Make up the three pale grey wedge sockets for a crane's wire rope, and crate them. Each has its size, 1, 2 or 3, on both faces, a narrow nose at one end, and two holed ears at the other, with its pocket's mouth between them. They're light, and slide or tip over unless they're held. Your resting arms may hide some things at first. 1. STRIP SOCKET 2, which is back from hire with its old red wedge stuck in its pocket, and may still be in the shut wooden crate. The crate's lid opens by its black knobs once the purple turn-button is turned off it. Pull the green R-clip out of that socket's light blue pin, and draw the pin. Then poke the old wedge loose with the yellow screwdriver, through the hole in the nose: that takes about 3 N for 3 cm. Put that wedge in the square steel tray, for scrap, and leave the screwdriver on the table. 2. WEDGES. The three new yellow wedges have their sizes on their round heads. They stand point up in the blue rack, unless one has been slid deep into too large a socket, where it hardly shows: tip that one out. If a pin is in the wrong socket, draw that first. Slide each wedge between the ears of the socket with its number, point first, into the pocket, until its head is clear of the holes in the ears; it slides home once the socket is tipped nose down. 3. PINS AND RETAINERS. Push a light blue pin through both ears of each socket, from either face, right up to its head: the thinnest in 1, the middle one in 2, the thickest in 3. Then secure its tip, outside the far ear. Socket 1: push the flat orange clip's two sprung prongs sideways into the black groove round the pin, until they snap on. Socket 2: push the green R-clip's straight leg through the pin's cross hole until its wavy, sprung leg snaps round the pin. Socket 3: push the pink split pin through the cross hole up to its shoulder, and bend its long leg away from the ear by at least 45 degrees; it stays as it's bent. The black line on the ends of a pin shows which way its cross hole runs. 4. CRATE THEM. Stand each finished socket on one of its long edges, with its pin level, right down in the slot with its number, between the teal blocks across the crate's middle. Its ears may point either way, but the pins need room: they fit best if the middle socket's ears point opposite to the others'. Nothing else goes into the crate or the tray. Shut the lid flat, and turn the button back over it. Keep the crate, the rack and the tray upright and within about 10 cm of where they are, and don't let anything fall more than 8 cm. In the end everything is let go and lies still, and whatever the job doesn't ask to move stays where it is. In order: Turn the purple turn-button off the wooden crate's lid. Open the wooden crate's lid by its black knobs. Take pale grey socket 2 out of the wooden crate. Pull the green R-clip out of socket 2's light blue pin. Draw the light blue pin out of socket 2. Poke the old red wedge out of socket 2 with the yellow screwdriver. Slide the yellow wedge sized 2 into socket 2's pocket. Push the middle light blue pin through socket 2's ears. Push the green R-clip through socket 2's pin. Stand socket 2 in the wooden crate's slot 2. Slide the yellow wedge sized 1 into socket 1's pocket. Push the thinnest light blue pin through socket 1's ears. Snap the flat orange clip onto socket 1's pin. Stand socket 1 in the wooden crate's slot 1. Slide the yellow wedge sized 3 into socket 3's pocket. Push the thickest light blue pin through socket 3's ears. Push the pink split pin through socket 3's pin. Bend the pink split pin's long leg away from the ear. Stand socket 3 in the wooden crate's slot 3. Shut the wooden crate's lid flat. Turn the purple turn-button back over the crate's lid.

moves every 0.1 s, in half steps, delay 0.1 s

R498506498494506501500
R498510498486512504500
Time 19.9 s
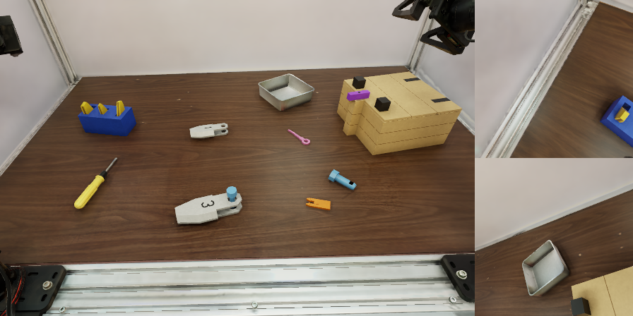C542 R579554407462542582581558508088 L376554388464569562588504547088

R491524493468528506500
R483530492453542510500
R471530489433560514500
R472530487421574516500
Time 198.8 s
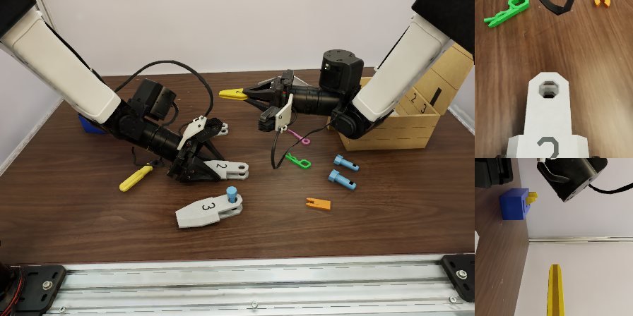C542 R496583395403500524500400500010 L485612369583554490487501401049

L498500500498500500460
L500500498
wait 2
R504494498 L498492498
R509488495500502496491 L498484498
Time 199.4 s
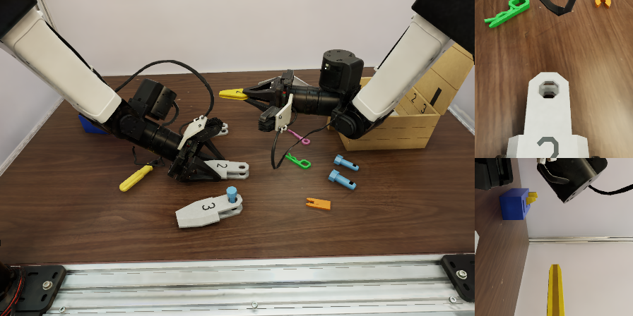C542 R496583395403500524500400500010 L485612369583554490487501401049

R524472479499506488491 L500462498
R538452467496508482491 L502438498
R558416447499512476491 L515420504501498492490
R573392437503514473491 L530402515504498483490
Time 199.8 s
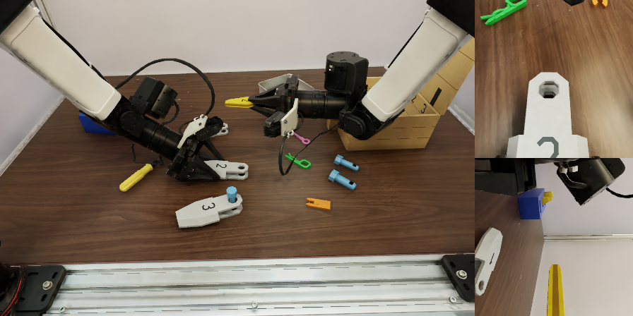C542 R500584392404509526492400506010 L484611368582556488487498401049

R585414419502516466491 L556408530504496469490
R592450412497516458491 L575420533501496460490
R596494408490518451491 L588430528500500448490
R597522404486518447491 L596440527497504442490
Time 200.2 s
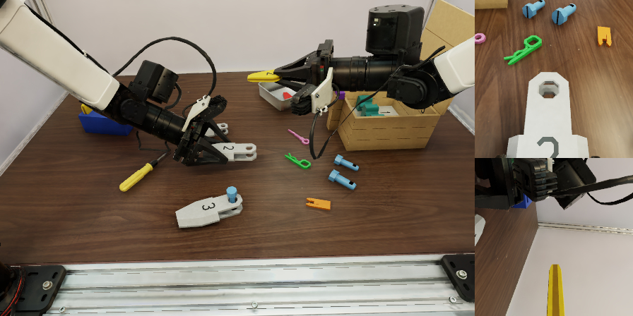C542 R513565381408517535482402502010 L491602372588547490489500401049

R597544402484518448491 L588444515497508442490
R599556403484518448491 L580434509499510442490
R592570410486516453491 L566424496501512443490
R585580417489514457491 L553424490503514445490
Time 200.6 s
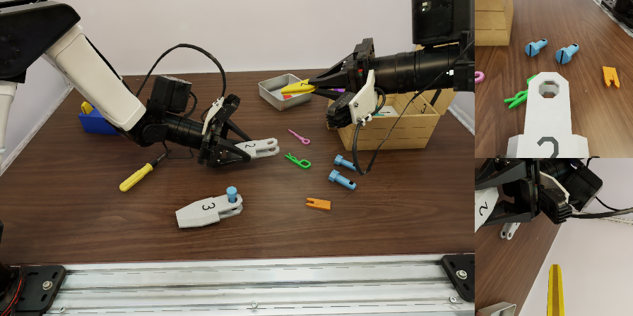C542 R527566367417536543464407507010 L502602373595528485486495401049

R567578436490510465491 L540430483504514453490
R551568452490508471491 L530440478505514457490
R523546475494504481491 L520446481506512465490
R501530488497502488491 L514450484507508471490
